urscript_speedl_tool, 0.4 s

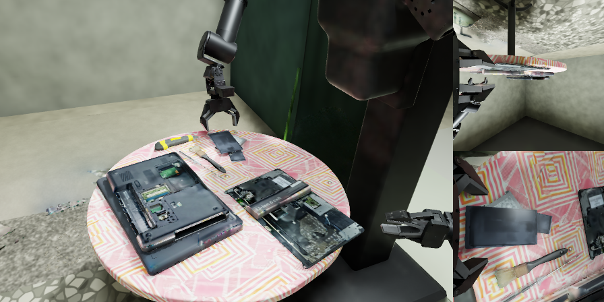R -17 596 1078, 13 94 -32, -93 0 -36, 102. L 410 601 610, -98 0 19, -1 -100 0, 31. Camera 636, 0 54 84, 100 0 0

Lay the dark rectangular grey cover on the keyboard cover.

speedl(in_tool([-0.010, 0.002, 0.021, 0.00, 0.00, 0.00]), a=5) # right
rq_move(11) # right
speedl(in_tool([0.000, 0.000, 0.000, 0.00, 0.00, 0.00]), a=5) # left
rq_move(183) # left
